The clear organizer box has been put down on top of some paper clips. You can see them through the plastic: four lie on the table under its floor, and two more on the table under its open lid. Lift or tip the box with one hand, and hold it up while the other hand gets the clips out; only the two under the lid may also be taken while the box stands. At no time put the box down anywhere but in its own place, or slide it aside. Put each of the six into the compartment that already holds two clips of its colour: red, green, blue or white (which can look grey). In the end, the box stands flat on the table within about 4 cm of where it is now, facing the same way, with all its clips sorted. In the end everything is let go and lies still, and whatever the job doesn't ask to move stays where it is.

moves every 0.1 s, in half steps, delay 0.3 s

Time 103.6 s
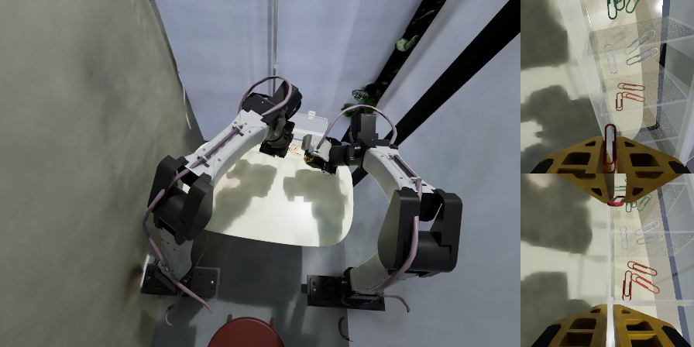C567 R536681339432568529522481596002 L520675344529594517533474591007

L534458528502488484500
L532460525504492485500
L533462523506496485500
L532464525508498485500
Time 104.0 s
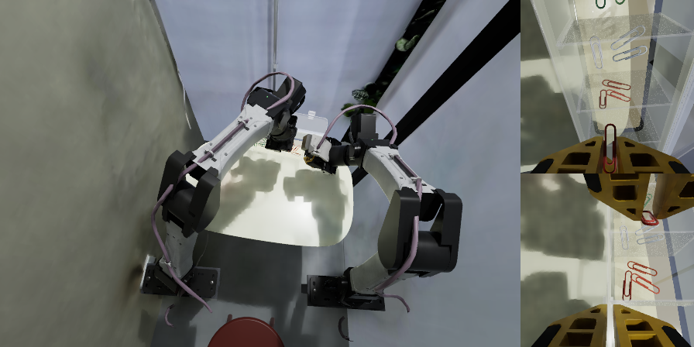C567 R536681339432568529522481596002 L523675347529594516525476594007

L534464526508498485500
L533460523510498487500
L529456521510500485500
L527452518510500485500
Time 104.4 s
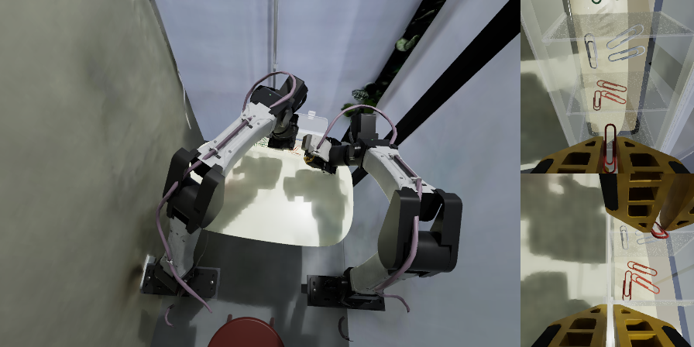C567 R536681339432568529522481596002 L524677348529594515523478595007

L526452516510500487500
L526452516510500487500
L526454516510500487500
L521464509508502489500
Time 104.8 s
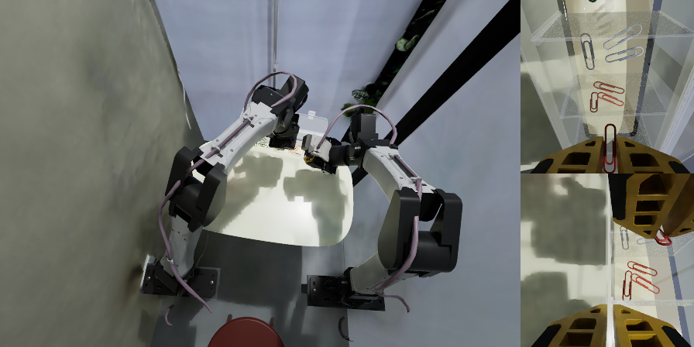C567 R536681339432568529522481596002 L525677349530594515522477595007

L515476504505502493500
L510484502
L506486501
L502492500
